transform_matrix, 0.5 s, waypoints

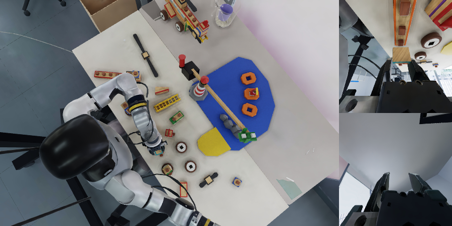R 95 -479 484, -36 -28 89, -90 -14 -41, 42. L 136 -110 83, -17 -46 -87, 94 -34 -1, 31. Camera 177 -135 900, 11 15 -98, 78 -63 0
right matrix: -0.237 -0.901 -0.362 0.095 0.950 -0.136 -0.282 -0.479 0.205 -0.411 0.888 0.484; gripper: 0.042
left matrix: 0.292 0.941 -0.172 0.136 0.820 -0.339 -0.460 -0.110 -0.492 -0.007 -0.871 0.083; gripper: 0.031

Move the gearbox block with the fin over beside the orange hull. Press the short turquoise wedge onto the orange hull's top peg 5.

right matrix: -0.362 -0.877 -0.317 0.113 0.863 -0.187 -0.469 -0.513 0.352 -0.443 0.824 0.483; gripper: 0.044
left matrix: 0.295 0.940 -0.171 0.136 0.820 -0.341 -0.460 -0.109 -0.491 -0.004 -0.871 0.083; gripper: 0.000
